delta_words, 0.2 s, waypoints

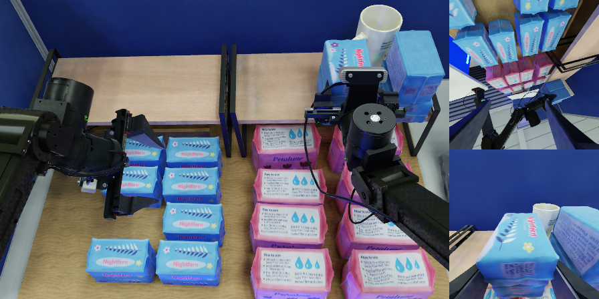R 198 609 537, 4 11 99, 100 -1 -4, 72. L -147 596 349, 61 77 18, 7 -28 96, 88. Camera 859, -5 83 55, 100 6 0

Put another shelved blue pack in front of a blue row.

R left 1 up 22 near 13 tipaway 0 close 41 L left 1 up 1 tipaway 2 cw 1 tipleft 1 open 1
